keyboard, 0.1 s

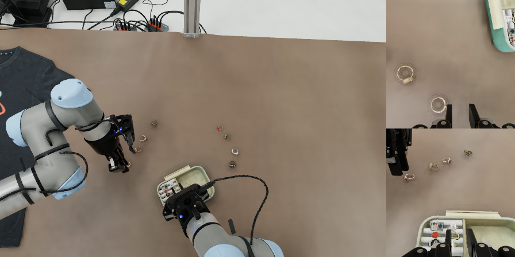R -25 779 144, -33 71 62, 87 -2 48, 21. L -193 799 220, 24 93 -28, 25 -34 -91, 23. Camera 844, 2 92 40, 100 -3 0

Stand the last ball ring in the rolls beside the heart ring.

R> d4 r4 w2 q1 l1 z10 L> a1 i1 e1 x1
